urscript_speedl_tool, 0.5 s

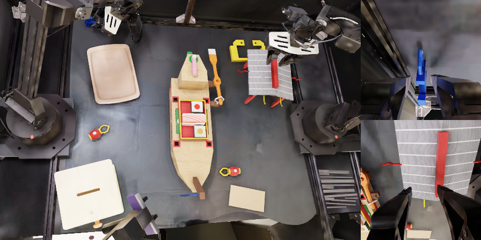R 421 672 438, -2 100 5, 100 2 -5, 37. L -160 834 636, -60 79 10, -8 6 -100, 27. Camera 861, 17 93 32, 98 -18 0

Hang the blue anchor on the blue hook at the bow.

speedl(in_tool([0.008, 0.034, -0.001, 0.00, -0.04, 0.03]), a=5) # right
rq_move(71) # right
speedl(in_tool([-0.001, 0.000, -0.001, 0.00, 0.00, 0.00]), a=5) # left
rq_move(129) # left
